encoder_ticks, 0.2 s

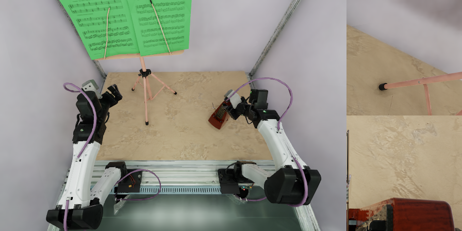R joints -3 65 51 -32 -25 -43, 322 -246 200, 66 39 -65, 67 -70 27, 37. L joints 1 49 53 -21 -5 -27, 315 330 329, 95 12 -28, 23 -88 41, 87. Camera -111 26 845, 50 1 -87, 0 -100 -1
2012,2785,2633,1685,1761,1556,37,2057,2603,2656,1808,1986,1745,87

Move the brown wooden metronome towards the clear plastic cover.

2013,2813,2583,1728,1693,1539,26,2057,2603,2656,1808,1986,1745,87
